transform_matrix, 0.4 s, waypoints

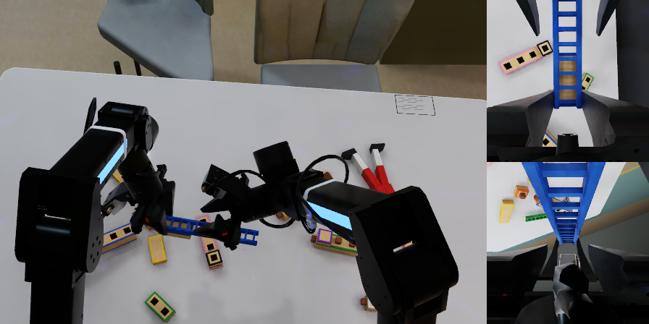R 351 44 219, -2 85 -53, -92 19 34, 54. L 356 119 190, -38 -26 -89, -92 19 34, 31. Camera 6 -11 1023, 50 -2 -86, -4 -100 1
right matrix: -0.386 -0.922 -0.017 0.351 -0.494 0.191 0.848 0.044 -0.779 0.336 -0.530 0.219; gripper: 0.054
left matrix: -0.083 -0.923 -0.377 0.356 -0.947 0.190 -0.258 0.119 0.310 0.335 -0.890 0.190; gripper: 0.031

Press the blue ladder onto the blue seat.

right matrix: -0.381 -0.925 -0.012 0.351 -0.482 0.188 0.856 0.051 -0.789 0.332 -0.518 0.215
left matrix: -0.085 -0.923 -0.375 0.355 -0.944 0.195 -0.266 0.118 0.318 0.332 -0.888 0.191; gripper: 0.000
